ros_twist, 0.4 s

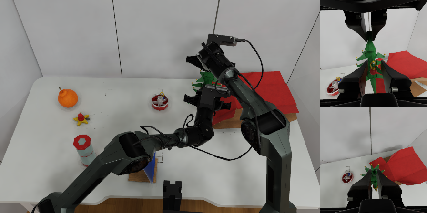R 519 -159 263, 62 -16 -77, -22 -98 3, 13. L 462 -160 201, 97 -22 -12, -23 -97 0, 34. Camera -235 9 980, 62 1 -79, 2 -100 0

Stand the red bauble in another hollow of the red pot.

right_twist: {linear: {x: 0.000, y: 0.000, z: 0.000}, angular: {x: 0.00, y: 0.00, z: 0.00}}
right_gripper: {position: 0.000}
left_twist: {linear: {x: 0.001, y: 0.008, z: -0.001}, angular: {x: 0.00, y: 0.00, z: 0.00}}
left_gripper: {position: 0.029}
